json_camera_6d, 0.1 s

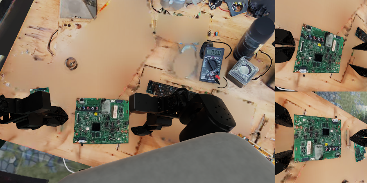R -14 88 928, -55 21 81, 2 -96 27, 56. L -233 84 925, 53 16 84, 16 95 -28, 0. Camera 964, 0 -27 -96
{"right": {"position": [-0.014, 0.088, 0.928], "rotation": [-0.836, -0.159, -0.525, 0.017, -0.964, 0.266], "gripper": 0.056}, "left": {"position": [-0.233, 0.084, 0.925], "rotation": [0.835, -0.277, -0.476, 0.157, 0.948, -0.276], "gripper": 0.000}}

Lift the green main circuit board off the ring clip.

{"right": {"position": [-0.014, 0.089, 0.928], "rotation": [-0.837, -0.160, -0.523, 0.018, -0.964, 0.266], "gripper": 0.056}, "left": {"position": [-0.234, 0.085, 0.926], "rotation": [0.835, -0.277, -0.475, 0.156, 0.948, -0.278], "gripper": 0.000}}
